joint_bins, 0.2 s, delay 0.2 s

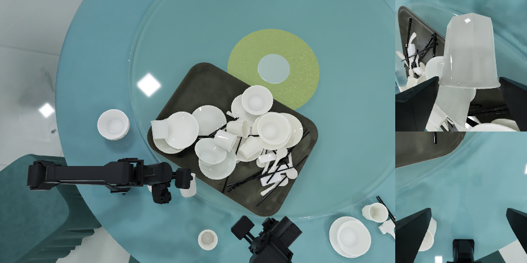R joints 0 69 66 -83 0 0, 189 -230 139, 8 0 -100, 0 -100 0, 82. L joints -43 38 30 -39 -1 99, 168 78 92, 50 -45 -74, -42 62 -66, 60. Camera 131 -35 1147, 17 18 -97, 71 -70 -1

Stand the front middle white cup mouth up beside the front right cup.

128 128 128 128 128 128 243 93 130 110 163 104 179 132
